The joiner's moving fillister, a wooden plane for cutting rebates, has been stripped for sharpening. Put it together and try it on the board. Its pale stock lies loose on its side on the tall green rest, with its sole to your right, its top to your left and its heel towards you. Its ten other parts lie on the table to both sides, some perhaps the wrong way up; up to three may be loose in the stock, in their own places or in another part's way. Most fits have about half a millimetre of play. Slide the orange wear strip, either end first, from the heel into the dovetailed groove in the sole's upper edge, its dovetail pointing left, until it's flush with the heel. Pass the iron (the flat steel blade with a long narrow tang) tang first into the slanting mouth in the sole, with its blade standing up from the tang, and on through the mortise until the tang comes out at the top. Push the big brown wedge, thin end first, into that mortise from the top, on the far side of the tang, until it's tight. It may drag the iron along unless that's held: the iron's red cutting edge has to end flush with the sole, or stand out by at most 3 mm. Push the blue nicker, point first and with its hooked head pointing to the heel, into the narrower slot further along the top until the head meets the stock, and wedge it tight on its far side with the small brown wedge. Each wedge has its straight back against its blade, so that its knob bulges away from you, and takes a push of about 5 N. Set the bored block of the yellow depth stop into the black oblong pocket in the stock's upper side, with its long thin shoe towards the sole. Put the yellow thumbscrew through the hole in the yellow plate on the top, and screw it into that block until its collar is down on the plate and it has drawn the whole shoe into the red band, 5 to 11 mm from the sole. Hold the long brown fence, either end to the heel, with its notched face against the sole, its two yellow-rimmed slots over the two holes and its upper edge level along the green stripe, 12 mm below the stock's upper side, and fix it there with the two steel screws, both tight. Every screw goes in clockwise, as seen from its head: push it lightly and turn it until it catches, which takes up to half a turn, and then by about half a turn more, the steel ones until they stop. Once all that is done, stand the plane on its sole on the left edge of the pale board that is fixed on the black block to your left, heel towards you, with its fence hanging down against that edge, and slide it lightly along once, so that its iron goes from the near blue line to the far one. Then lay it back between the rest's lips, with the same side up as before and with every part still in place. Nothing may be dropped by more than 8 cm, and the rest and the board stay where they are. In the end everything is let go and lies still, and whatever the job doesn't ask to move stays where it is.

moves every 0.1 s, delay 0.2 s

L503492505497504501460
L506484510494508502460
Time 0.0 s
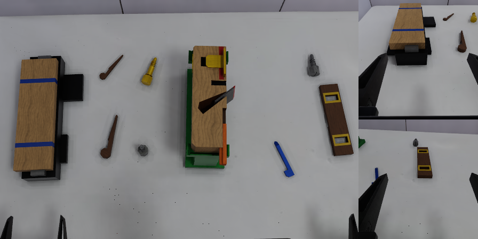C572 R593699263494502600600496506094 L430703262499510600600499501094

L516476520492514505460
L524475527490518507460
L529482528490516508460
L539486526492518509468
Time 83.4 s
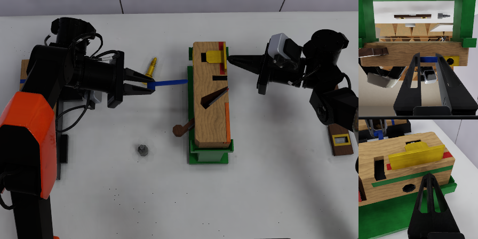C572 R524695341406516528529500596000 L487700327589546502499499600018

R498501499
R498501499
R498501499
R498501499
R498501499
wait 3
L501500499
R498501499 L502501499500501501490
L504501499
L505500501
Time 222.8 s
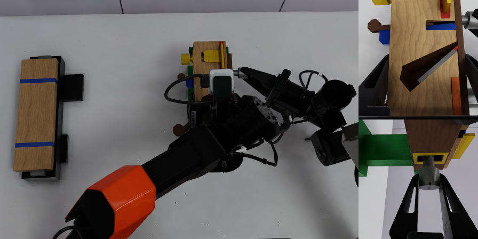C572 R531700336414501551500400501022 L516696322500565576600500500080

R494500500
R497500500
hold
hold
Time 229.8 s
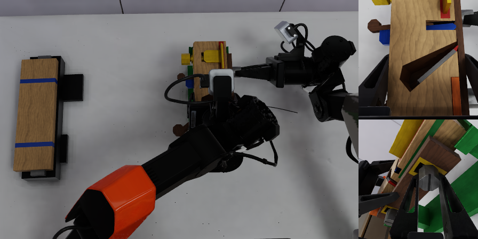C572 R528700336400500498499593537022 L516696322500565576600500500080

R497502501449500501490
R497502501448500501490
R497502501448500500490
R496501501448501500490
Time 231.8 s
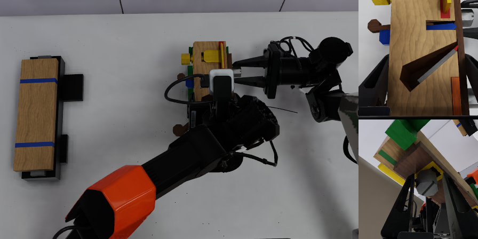C572 R527701336400499499500580440032 L516696322500565576600500500080

R502500500551500499500
R502499500550500499500
R502499500528500500469
R502498500505501500469
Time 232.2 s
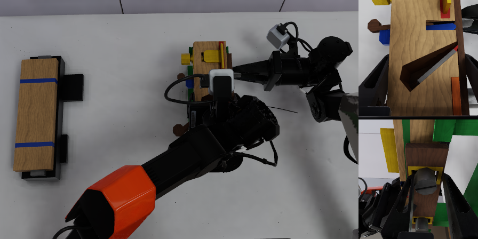C572 R527701336400500498500599514032 L516696322500565576600500500080

R502500501500501500480
R502500501500501500480
R502501501500501500480
R502500501487501500490
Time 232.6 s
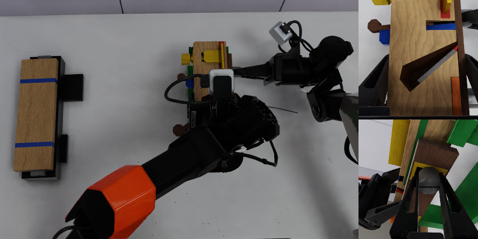C572 R527700336400500498499596529021 L516696322500565576600500500080

R502500501473500500490
R501500501469500500490
R501501501468500500490
R502501500480500500490
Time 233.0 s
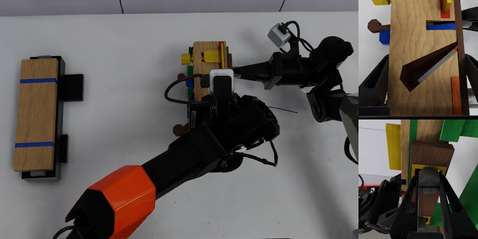C572 R527700336400500498500600506022 L516696322500565576600500500080

R502501500494500500490
hold
hold
hold
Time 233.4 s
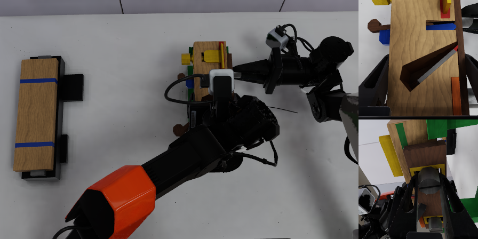C572 R527700336400500498500599485023 L516696322500565576600500500080

hold
hold
R501500501499501500518
R501500501499501500518
R501500501501500500515
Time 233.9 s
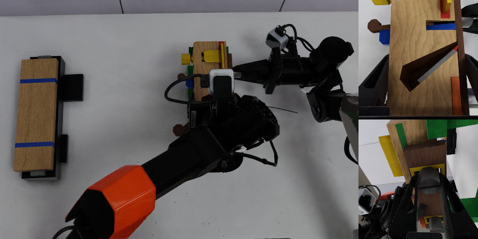C572 R527700336400500498500599484024 L516696322500565576600500500080

R498500499
R497500499
R497500498
hold
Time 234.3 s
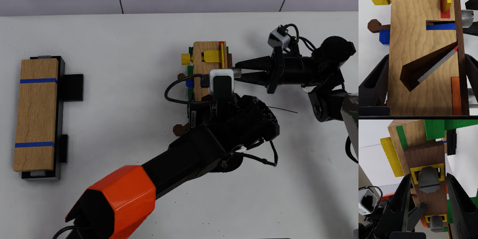C572 R528700336400500499500598483040 L516696322500565576600500500080

R502500499
R505500499
R505500499
R504500500
R503500500
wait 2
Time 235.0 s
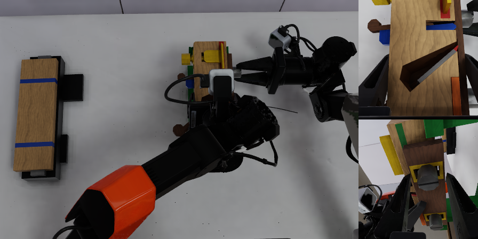C572 R529700336400500499500599483040 L516696322500565576600500500080

hold
hold
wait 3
R512500500499501500500 L500500500500500500515
R524500500 L500500500500500500515
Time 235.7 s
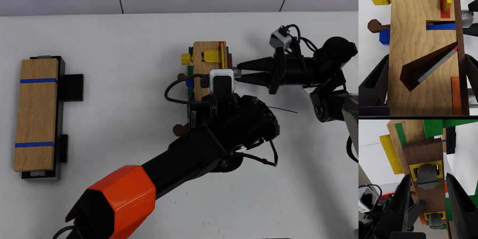C572 R529700336400500499500599483040 L516696322500565576600500500080

R535499501 L501493500500500500512
R538499501 L502485501
R525499501 L502487502
R520500501 L501485501500500499475
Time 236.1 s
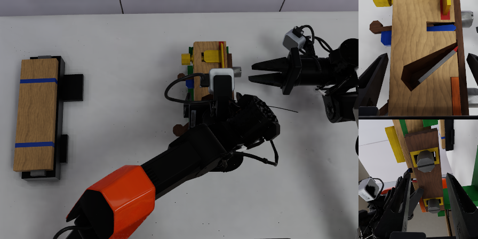C572 R539700336400500499500598482040 L516695322500565576600500500093

R519501499 L499482500500501499475
R514501501 L498471502503500494486
R507502502 L494465502504499491500
L492464501504499490500
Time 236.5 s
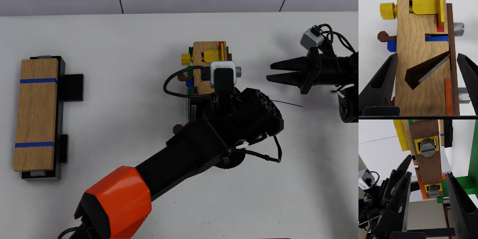C572 R548699336400501500500599483040 L516687322501563577600498500069

R498502500 L490462505504498486500
R498501500 L488461508504497482500
R498502500 L490472508504497487500
R498501499 L490478510503497487500
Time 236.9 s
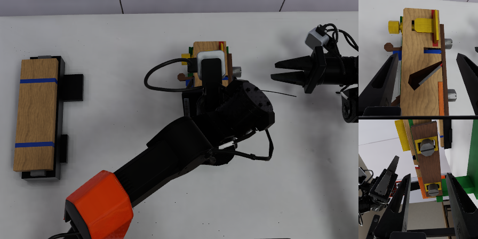C572 R549699336400500500500599483040 L514676323509560580599485501069

R498500499 L492481514502497483500
L490484521502496481500
L489486524502496480500
L489491526502497480500
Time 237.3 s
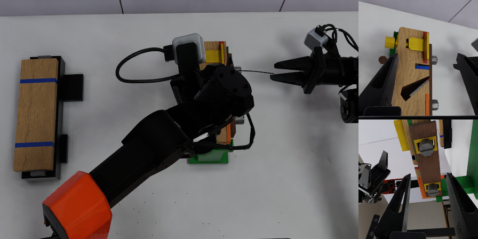C572 R548700336400500500500599483040 L512668328518554583593464503069

L489495527502497481500
L488501529501498481500
L487504530501499481500
L484509530501499481500
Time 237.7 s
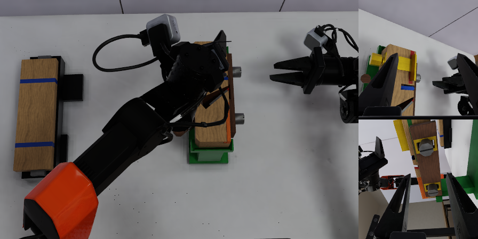C572 R548700336400500500500599483040 L510665339532543584577436504069

L482512529500499481500
L479518527500500482500
L478522527500502482500
L474527521499503483500
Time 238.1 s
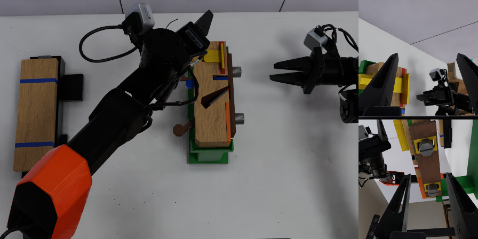C572 R548700336400500500500599483040 L507668348542533584559419502069

L471529517500503483500
L471532508499505483500
L471535501498507484500
L479525500498504492500
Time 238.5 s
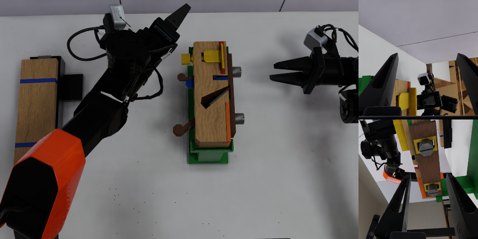C572 R548700336400500500500598483040 L499675355555518581535406497069

L483525493498505493500
L486523483499509489500
L488522485498507493500
L491523483497507495500
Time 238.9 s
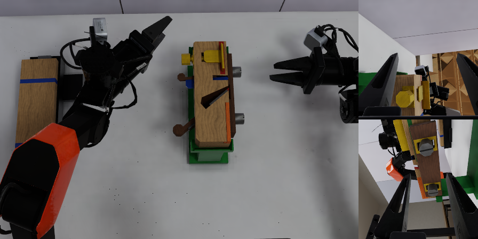C572 R548700336400500500500598483040 L493685351568507573516401495069

L498520473497511493500
L498520475497510494500
L504518475497509496500
L512515471497511497500
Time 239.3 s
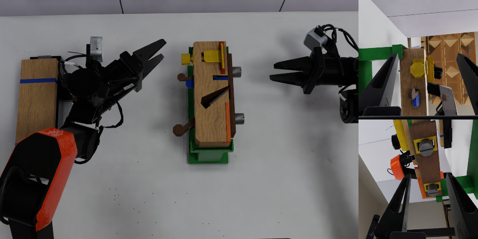C572 R548700336400500500500598483040 L491692342577503564507400496069

L517514467496513497500
L512509478498508498500
L514506482498506498500
L517504481498507498500
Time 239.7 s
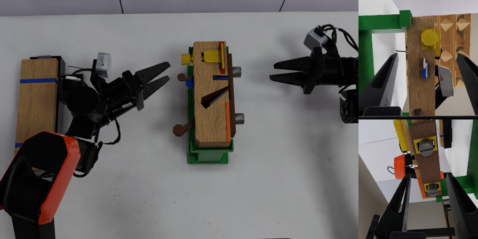C572 R548700336400500500500598483040 L495696332585501553503400498069

L518504480499508499500
L515504482499507499500
L511504487499505499500
L510503489499504500500
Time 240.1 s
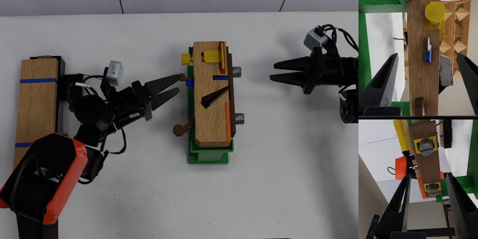C572 R548700336400500500500598483040 L500696327588500547501400499069

L509503491499504500500
L508501491499504500500
L507502492499503500500
L508501493
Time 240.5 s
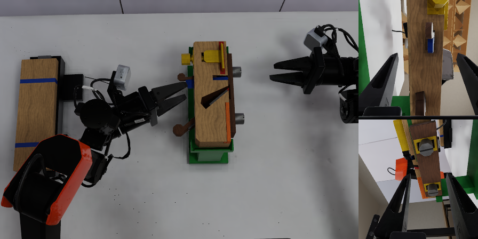C572 R548700336400500500500598483040 L503697323591500542500400499069

L508501492499503500500
L506501493499503500500
L503501496
L502501497
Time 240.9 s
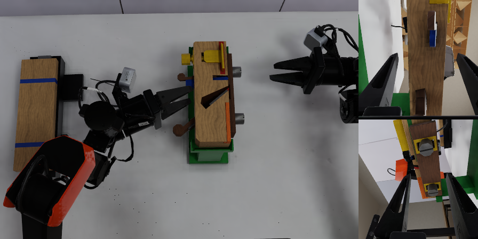C572 R548700336400500500500598483040 L505697322591500540500400499069

L502501498
L501501498
L501501498
hold
hold
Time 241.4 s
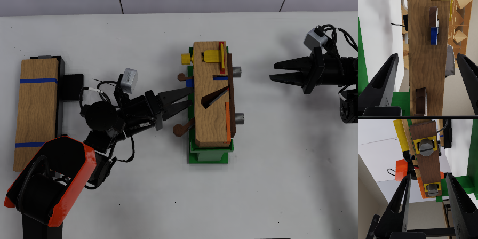C572 R548700336400500500500598483040 L506697321592500540500400500069

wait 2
L508500503
L514500506
L516500506
L514501506
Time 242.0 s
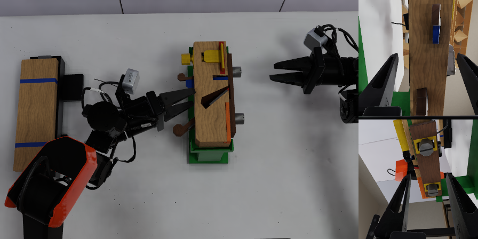C572 R548700336400500500500598483040 L508697321592500539500400501069

L511501505500500499500
L510500504
L509500503
L506500502
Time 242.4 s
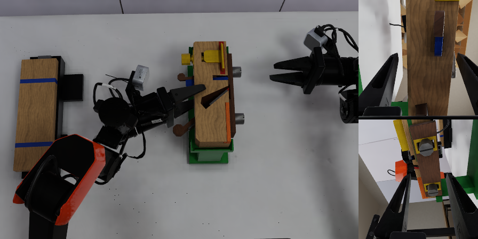C572 R548700336400500500500598483040 L512697323592500539499400501069

L505500503
L506500504
L507499504
L505500502501500500460
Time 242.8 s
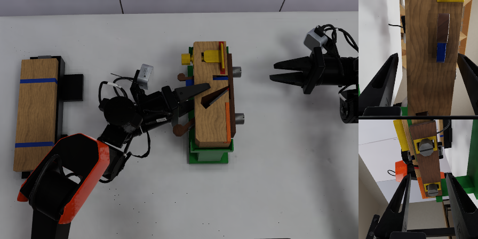C572 R548700336400500500500598483040 L515697324592500539499400501069

L502500502501500500460
L500500502501500500460
L500500502501500500460
L500500502501500500460
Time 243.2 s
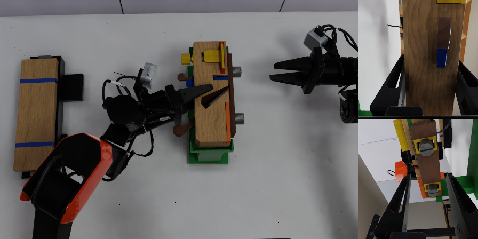C572 R548700336400500500500598483040 L516697324592499539499400501046

L500500502500500500460
L500500502
hold
hold
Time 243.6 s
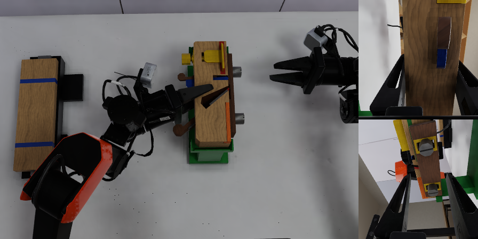C572 R548700336400500500500598483040 L516697324592499538499400500046

hold
L500495501
L500489500
L499481501
L499475501
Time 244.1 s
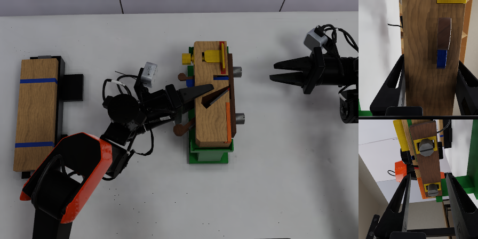C572 R548700336400500500500598483040 L516697324593500538500400500046

L496466501502499499490
L493456501504499499490
L481449497505499503490
L471443494507499506490
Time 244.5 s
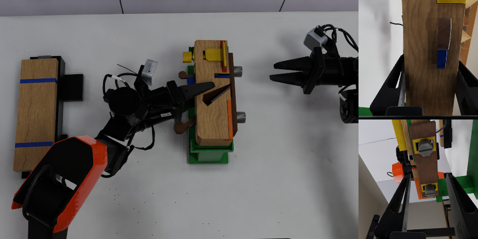C572 R548700336400500500500598483040 L516695324593507537505400507046

L462441492509499506490
L459441493511499506490
L474446495512499501490
L476449494512500502490
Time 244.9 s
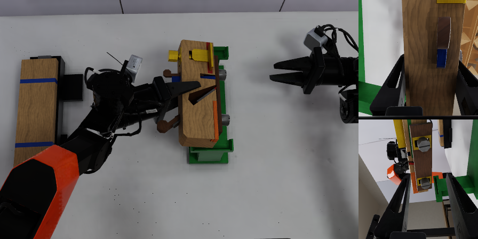C572 R548700336400500500500598483040 L504691322590525536522403512046

L470456492511501507490
L464459489509501509490
L461457493510500509490
L461458492511500509490
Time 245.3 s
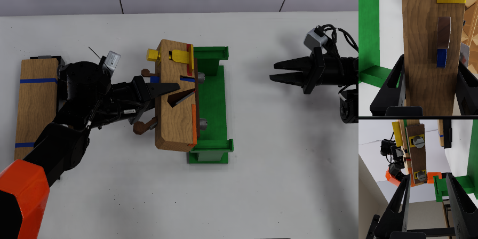C572 R548700336400500500500598483040 L493687319585538536536408512046

L462462492510500509490
L476468495509500504490
L476472497508500505490
L470476495508501509490
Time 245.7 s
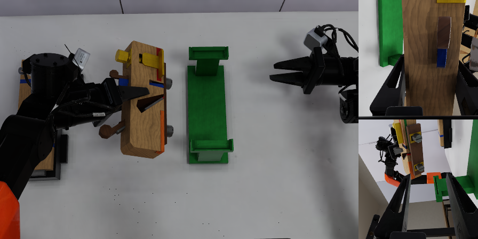C572 R548700336400500500500598483040 L479682316578551536551414510046

L475477496506500507490
L473478498507500507490
L469481495508502510490
L471483495506500509490
